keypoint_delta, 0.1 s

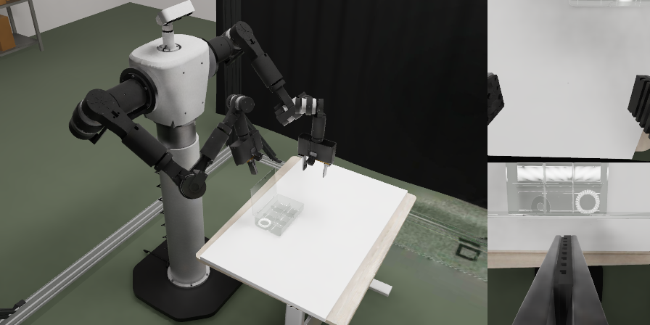R 39 1097 1546, 26 95 -18, -55 0 -83, 0. L 279 1130 1600, 0 100 0, -83 0 55, 80. Camera 1300, 0 56 83, 100 0 0

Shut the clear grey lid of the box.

R491515510508497499503497491 L496504497503500499494501502
